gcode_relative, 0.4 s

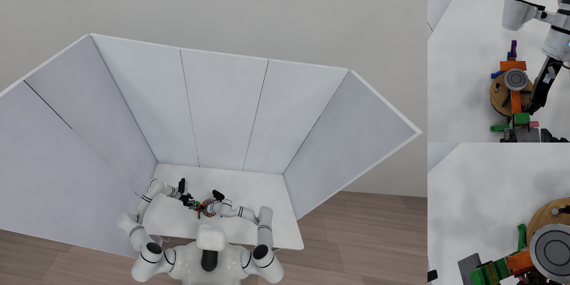R 318 76 110, 20 52 -83, -28 -78 -56, 0. L 345 143 215, 3 -48 -87, -100 -7 1, 40. Camera -51 -41 1334, 63 2 -77, 2 -100 -2

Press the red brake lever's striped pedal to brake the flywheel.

T1 G91 G1 X-0.2 Y1.1 Z-0.1
T2 G91 G1 X0.0 Y0.0 Z0.0 A0.0 B0.0 C0.0 S40.0
